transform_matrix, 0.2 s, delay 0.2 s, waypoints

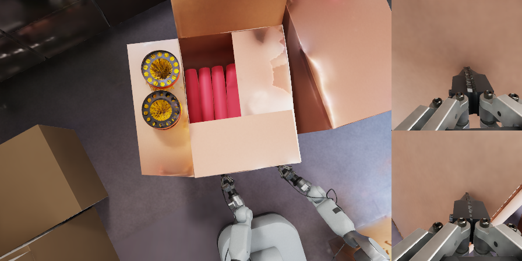R 523 -187 415, 79 49 -37, 60 -73 31, 0. L 558 148 428, 92 16 -36, 31 -86 40, 0. Camera 723 268 1794, 8 -2 -100, -24 -97 0
right matrix: 0.123 0.602 0.789 0.523 0.472 -0.735 0.487 -0.187 0.873 0.313 -0.374 0.415; gripper: 0.000
left matrix: 0.248 0.314 0.917 0.558 0.481 -0.861 0.164 0.148 0.841 0.400 -0.365 0.428; gripper: 0.000

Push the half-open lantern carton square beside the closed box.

right matrix: 0.132 0.583 0.801 0.522 0.472 -0.748 0.467 -0.191 0.872 0.317 -0.374 0.414
left matrix: 0.259 0.302 0.917 0.552 0.478 -0.865 0.149 0.146 0.839 0.400 -0.369 0.422
